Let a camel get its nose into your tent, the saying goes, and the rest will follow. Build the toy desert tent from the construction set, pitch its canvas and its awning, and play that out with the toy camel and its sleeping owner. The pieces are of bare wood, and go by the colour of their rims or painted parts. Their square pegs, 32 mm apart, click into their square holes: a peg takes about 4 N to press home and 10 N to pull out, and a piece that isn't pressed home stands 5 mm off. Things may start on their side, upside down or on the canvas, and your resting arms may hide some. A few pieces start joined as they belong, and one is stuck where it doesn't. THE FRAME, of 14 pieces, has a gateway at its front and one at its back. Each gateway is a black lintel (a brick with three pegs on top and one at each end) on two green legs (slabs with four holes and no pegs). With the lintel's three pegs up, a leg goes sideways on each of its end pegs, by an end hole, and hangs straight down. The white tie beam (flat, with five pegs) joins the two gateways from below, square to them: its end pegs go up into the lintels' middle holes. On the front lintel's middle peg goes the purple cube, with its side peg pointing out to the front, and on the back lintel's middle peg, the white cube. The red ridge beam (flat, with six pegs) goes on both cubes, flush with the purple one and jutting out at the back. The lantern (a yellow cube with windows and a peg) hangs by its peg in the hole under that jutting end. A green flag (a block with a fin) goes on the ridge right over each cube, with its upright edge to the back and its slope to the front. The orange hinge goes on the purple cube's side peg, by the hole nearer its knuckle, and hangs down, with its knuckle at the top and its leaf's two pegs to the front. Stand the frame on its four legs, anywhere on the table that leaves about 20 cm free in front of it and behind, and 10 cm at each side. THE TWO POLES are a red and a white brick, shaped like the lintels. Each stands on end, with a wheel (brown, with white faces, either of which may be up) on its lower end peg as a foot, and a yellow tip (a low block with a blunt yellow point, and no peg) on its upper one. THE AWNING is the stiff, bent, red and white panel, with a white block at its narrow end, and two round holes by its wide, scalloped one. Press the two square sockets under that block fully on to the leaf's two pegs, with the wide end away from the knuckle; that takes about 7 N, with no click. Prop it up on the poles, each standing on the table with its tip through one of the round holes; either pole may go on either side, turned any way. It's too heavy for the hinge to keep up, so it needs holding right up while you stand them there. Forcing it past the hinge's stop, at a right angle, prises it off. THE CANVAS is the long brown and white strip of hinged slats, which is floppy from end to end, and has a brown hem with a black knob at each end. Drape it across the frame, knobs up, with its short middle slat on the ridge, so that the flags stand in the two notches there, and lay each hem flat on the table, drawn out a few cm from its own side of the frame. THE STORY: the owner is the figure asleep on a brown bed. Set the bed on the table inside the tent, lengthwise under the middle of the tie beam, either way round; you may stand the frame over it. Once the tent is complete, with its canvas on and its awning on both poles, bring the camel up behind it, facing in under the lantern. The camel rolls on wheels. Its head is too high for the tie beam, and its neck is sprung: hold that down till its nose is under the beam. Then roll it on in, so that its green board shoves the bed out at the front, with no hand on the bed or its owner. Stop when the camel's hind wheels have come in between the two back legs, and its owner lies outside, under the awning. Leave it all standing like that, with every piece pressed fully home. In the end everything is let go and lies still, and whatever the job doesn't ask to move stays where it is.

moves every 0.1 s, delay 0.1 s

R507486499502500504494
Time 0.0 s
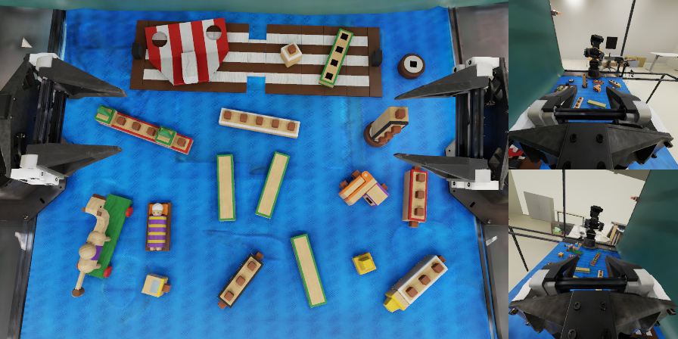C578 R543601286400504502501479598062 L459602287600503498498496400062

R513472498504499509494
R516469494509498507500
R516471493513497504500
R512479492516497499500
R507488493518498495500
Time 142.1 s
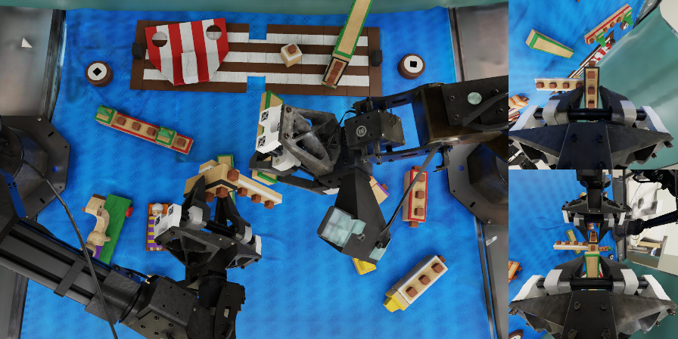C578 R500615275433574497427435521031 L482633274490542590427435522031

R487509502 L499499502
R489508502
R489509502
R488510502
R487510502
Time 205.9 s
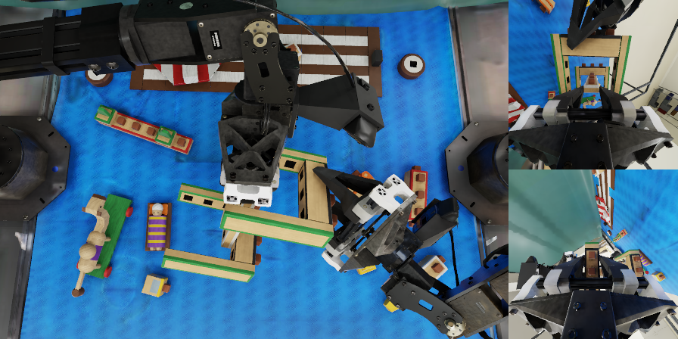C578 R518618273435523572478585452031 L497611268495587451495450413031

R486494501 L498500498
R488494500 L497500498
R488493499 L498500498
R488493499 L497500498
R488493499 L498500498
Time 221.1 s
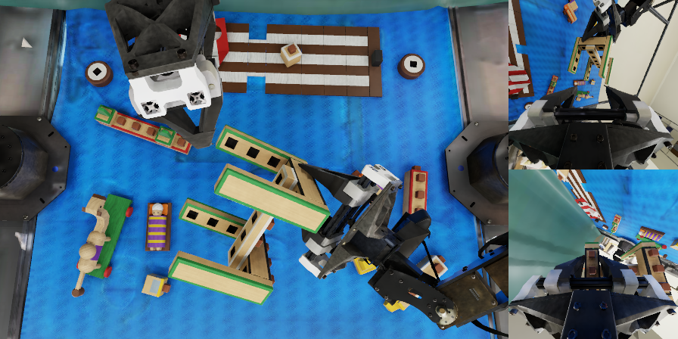C578 R514618273434534567454551428031 L485580280517588455517453414062

R503496502492502505490 L492508503501492505500
R503495502492503505490 L493509502501492505500
R503495502492503506490 L493509502501492505500
R502496502493503506490 L493509502500493505500
R502496502493502505490 L493509501500493505500
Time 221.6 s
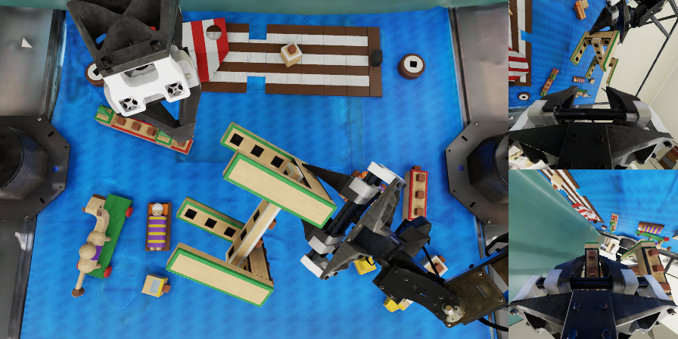C578 R514618273434536566448542425031 L481579281519589459528455415062

R503496502493502505490 L493509501501494505500
R503495502493502505490 L495509501501495505500
R502496503496501504490 L498510501500497504500
R501495502497501503490 L501511500500499504500
R500496502 L502511500500499504500
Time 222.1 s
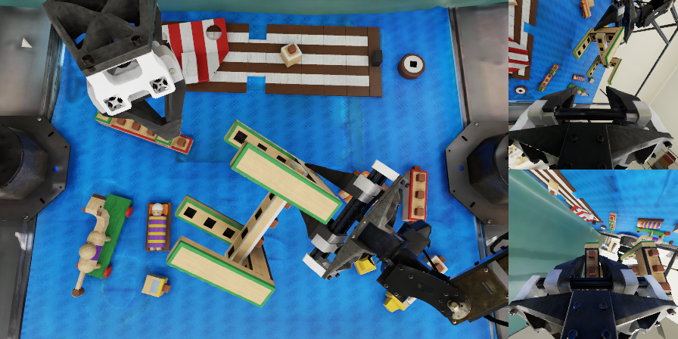C578 R515618273434538565446536424031 L478579281520589460534456417062

R500496502 L502510500500499504500
R500495502 L502510500500500503500
R500495502 L502510500500500503500
R500496502 L502510500500500503500
R500495502 L503511500500500504500
R500495502 L503511500500500504500
R500496502 L503510500500500504500
R500496502 L503510500500500504500
R500495502 L503510500500500503500
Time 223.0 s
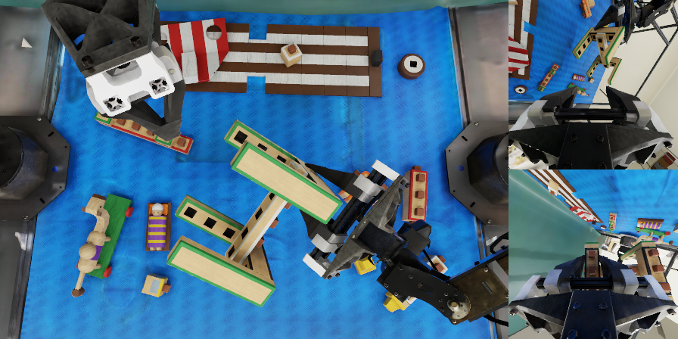C578 R515618273434538565446536424031 L478579281520590461534456417062

R500496502 L503510500500500503500
R500496502 L504511501500499503500
R500496502 L503511500500500504500
R500495502 L503510500500500504500
R500495502 L502510500500500504500
R500496502 L503510500500500503500
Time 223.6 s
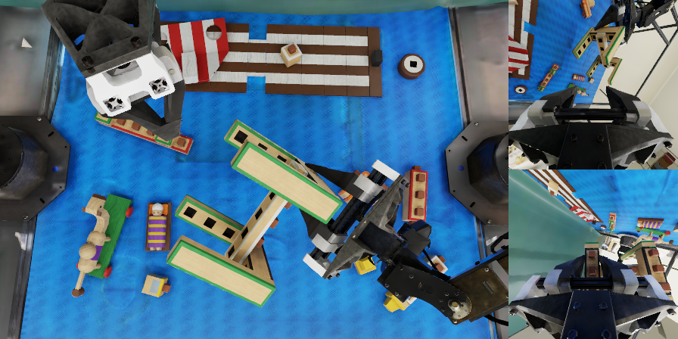C578 R515618273433537564446535424031 L478579281520590461534456417062

R502497501492503505490 L494511499501492505500
R504497502486505509490 L484512499502484507500
R506498502482507511490 L478514497502480508500
R507499502482507511490 L477516496502479509500
R507499501482507511490 L479521496503479509500
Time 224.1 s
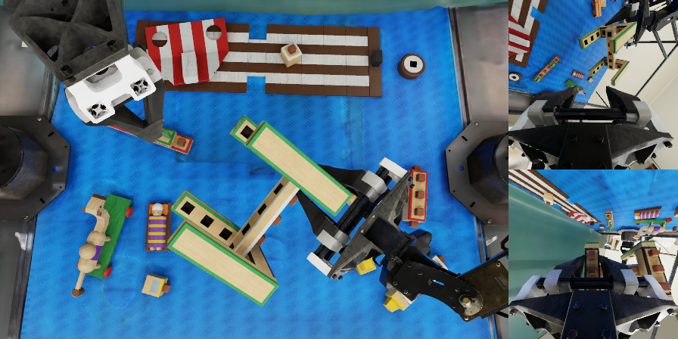C578 R517617273433541562438513423031 L471580280524591467554459426062

R506499501482507510490 L480523495503479509500
R506500501481508510490 L480526494504479508500
R506501502481508510490 L480528494504479508500
R506500503481509510490 L480532493504479509500
R506500503481509510490 L481535492504479509500
